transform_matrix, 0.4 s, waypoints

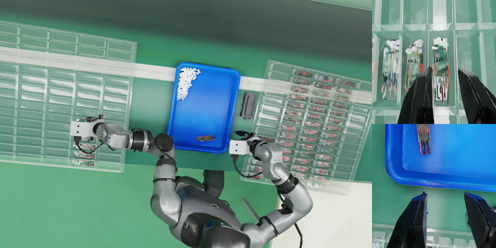R 258 -46 97, -6 34 -94, 93 35 6, 38. L 97 478 45, -17 60 -78, 97 25 -1, 25. Camera 341 302 991, -12 -17 -98, 39 -91 11
right matrix: -0.353 0.934 -0.063 0.258 0.872 0.352 0.340 -0.046 0.340 0.065 -0.938 0.097; gripper: 0.038
left matrix: -0.191 0.967 -0.167 0.097 0.761 0.253 0.597 0.478 0.620 -0.014 -0.784 0.045; gripper: 0.025

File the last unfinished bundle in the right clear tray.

right matrix: -0.407 0.911 -0.061 0.210 0.901 0.412 0.140 0.030 0.153 0.002 -0.988 0.078
left matrix: -0.180 0.970 -0.163 0.095 0.761 0.242 0.602 0.478 0.623 -0.015 -0.782 0.095; gripper: 0.026
